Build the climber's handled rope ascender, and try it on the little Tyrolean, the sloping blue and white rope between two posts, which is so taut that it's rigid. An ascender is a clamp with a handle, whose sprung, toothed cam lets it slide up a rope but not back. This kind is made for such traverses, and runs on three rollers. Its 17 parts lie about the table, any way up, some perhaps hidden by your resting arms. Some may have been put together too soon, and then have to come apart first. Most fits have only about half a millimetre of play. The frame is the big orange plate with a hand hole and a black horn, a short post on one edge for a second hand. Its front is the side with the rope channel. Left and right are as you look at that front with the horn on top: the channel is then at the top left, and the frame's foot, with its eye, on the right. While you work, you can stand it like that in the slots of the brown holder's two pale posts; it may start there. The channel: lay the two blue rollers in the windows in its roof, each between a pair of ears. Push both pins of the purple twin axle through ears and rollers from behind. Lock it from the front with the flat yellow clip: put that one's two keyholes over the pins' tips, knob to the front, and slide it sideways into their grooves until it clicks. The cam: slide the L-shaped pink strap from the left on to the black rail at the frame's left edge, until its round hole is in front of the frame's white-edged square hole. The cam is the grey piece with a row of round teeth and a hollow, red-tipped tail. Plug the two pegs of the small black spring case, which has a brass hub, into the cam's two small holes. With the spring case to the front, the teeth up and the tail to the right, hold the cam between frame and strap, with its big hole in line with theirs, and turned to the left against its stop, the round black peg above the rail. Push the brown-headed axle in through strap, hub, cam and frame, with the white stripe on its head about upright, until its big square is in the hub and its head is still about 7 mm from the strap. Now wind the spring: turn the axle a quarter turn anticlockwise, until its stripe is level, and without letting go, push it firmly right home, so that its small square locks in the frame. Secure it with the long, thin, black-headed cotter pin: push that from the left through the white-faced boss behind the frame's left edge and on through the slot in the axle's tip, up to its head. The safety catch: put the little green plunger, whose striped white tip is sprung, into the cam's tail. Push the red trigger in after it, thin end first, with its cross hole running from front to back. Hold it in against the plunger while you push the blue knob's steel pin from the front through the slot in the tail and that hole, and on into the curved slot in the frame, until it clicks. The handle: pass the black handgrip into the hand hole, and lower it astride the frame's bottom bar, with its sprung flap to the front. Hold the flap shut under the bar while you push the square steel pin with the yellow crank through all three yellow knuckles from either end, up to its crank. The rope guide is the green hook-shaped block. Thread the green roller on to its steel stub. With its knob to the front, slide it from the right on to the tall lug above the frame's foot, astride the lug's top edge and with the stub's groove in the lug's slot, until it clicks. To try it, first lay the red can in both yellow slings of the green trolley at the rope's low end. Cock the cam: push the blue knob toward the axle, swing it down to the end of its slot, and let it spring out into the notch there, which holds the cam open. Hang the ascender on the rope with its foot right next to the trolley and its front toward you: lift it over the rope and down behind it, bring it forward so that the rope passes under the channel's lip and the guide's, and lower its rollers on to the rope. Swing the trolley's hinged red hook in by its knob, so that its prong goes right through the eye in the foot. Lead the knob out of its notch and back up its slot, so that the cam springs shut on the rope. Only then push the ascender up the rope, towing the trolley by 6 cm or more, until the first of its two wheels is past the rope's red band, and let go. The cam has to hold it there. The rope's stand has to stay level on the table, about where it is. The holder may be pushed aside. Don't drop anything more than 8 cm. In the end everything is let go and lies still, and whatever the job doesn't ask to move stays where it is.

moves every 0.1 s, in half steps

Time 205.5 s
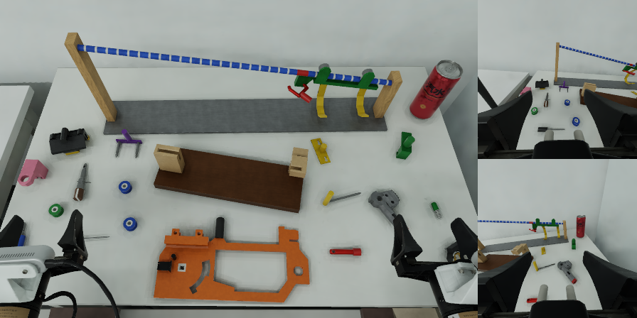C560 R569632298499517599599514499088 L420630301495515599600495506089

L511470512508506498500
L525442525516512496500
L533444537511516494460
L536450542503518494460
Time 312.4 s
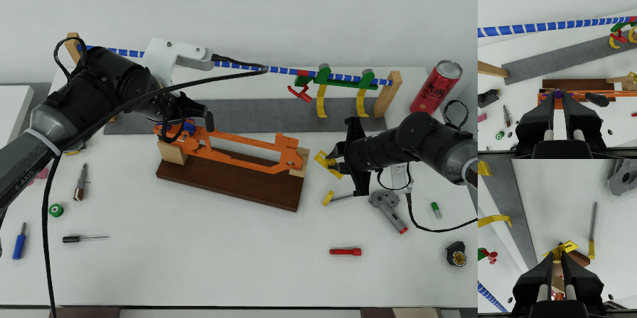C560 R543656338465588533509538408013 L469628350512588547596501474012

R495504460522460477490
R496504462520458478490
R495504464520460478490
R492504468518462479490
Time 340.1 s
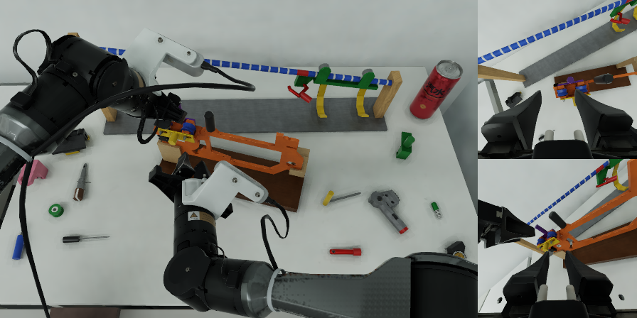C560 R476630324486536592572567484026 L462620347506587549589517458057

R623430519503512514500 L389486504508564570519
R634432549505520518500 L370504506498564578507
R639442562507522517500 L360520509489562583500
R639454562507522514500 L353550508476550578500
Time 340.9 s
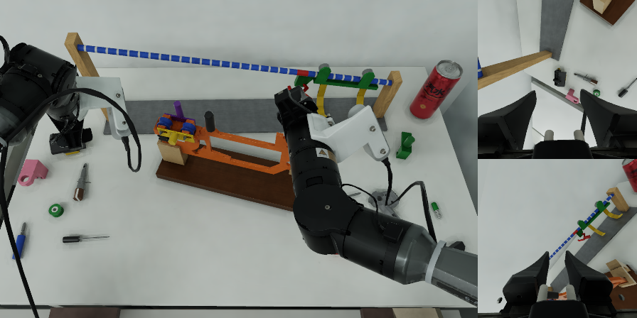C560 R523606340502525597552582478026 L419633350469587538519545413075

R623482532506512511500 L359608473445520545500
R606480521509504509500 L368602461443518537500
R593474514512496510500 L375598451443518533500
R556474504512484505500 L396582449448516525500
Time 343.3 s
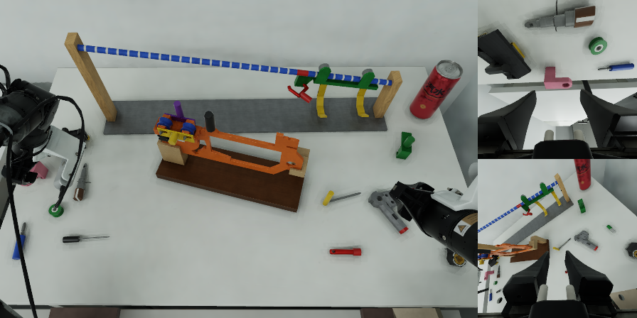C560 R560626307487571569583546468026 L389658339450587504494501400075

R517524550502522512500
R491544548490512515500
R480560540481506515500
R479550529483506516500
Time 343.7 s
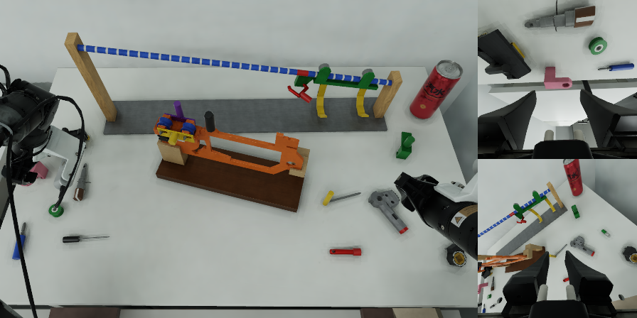C560 R564628311494570571581545462026 L389658339450587504494501400075

R480536522488506515500
R482524517492504515500
R482520517494504514500
R482520517494504514500
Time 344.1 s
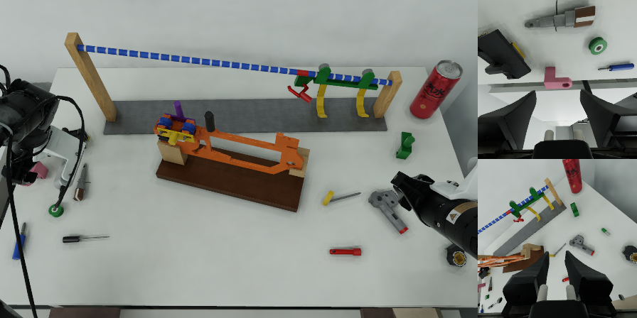C560 R564630312494572569581544461026 L389658339450587504494501400075

R481520515495504516500
R483514511497504515500
R486510507498504513500
R491504505498502505500
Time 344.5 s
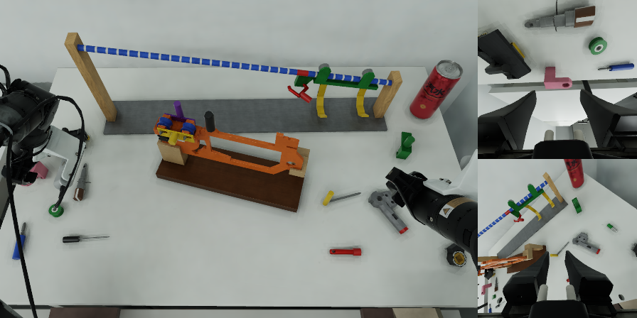C560 R562633314491573567577548458026 L389658339450587504494501400075

R496502502
hold
hold
hold
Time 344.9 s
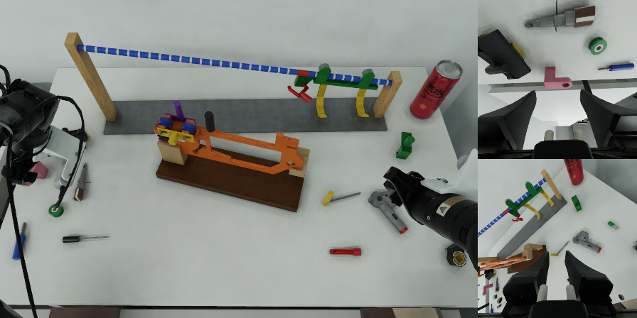C560 R562634314491574566576548457026 L389658339450587504494501400075

hold
L492516506504502500500
L485530515508504498500
L485530515508504498500
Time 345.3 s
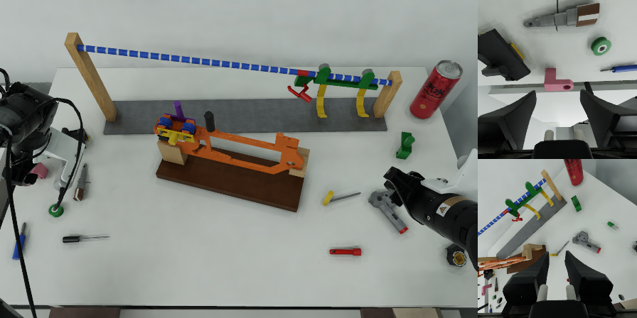C560 R562634314491574566577548457026 L388660339451587505493501400075

L484530508
L484526504503500501500
L485524501
L485522501501500502500
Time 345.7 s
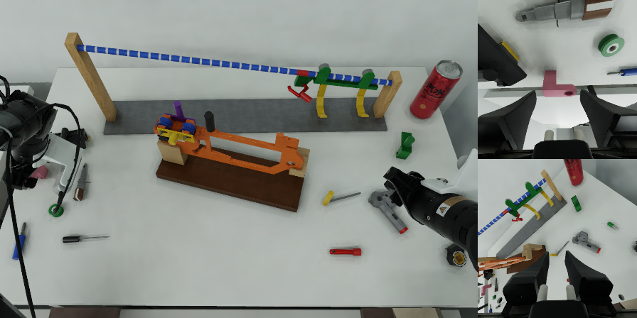C560 R562634314491574566577548457026 L385665340451587505493502400075

L488518502
L489516501501500502500
L492514502
L492514502
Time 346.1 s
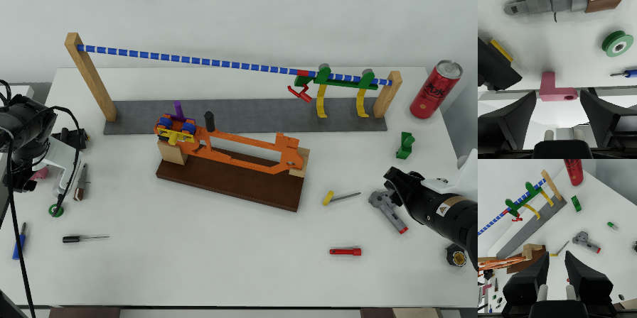C560 R562634314491574566577548457026 L384668339451587504493501400075

L491512500500500500500
L493510499
L496506500
L499502503
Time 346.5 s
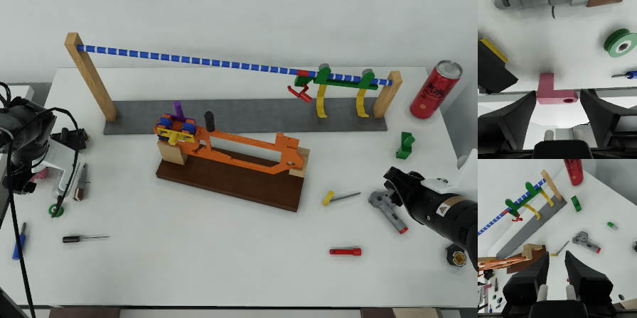C560 R562634314491574566577548457026 L383669339451587503494500400075

L499502503
hold
hold
hold
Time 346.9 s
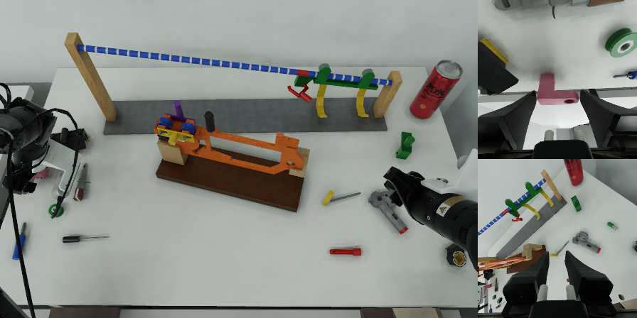C560 R562634314491574566577548457026 L383670339451587504493501400075

hold
hold
L500500500500498500473
L500500500500498500473
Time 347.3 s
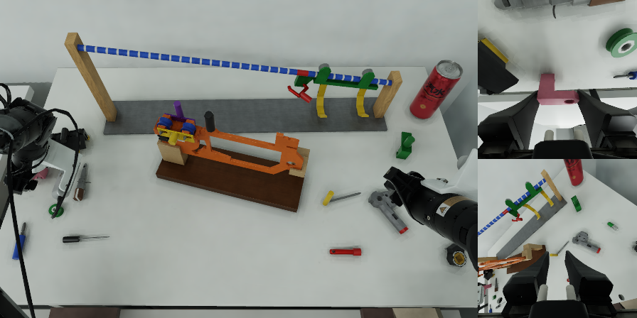C560 R562634314491574566577548457026 L383670339451587504493501400062

L500500500500500500485
L500500500500500500489
L500500500500500500489
L500500500500500500489
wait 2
L499486494496498502490
L498474488495496503490
L497462490
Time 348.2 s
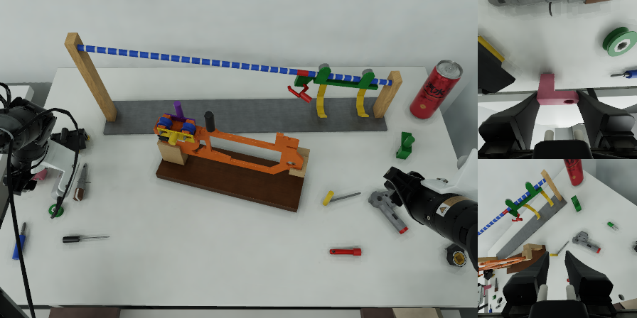C560 R562634314491574566577548457026 L382669338450587502495499400060

L499450498500498500490
L504450507504502498490
L505456509505504497490
L504470507
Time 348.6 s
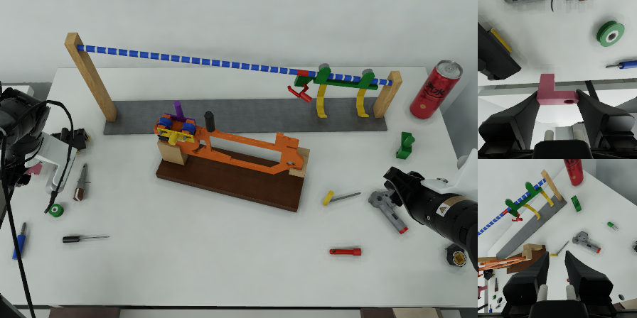C560 R562634314491574566577548457026 L383663339450587503494500400060

L502480504
L501486502
L501486502
L502486504
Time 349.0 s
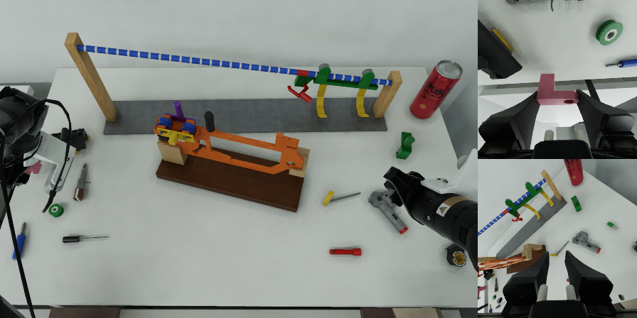C560 R562634314491574566577548457026 L383663339451587503493500400060

L501486502
L501488502
L501492502
hold
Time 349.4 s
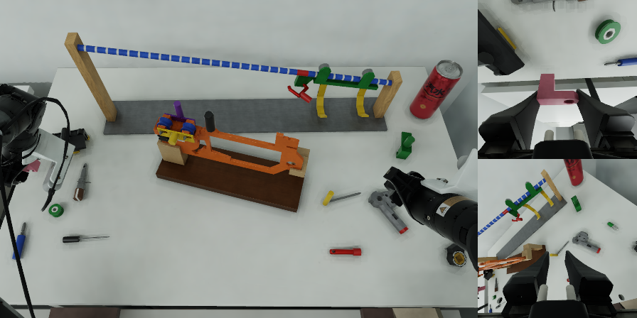C560 R562634314491574566577548457026 L383661339451587504493501400060

hold
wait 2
L513482520510504497490
L528462540518506495490
L557456549541500483490
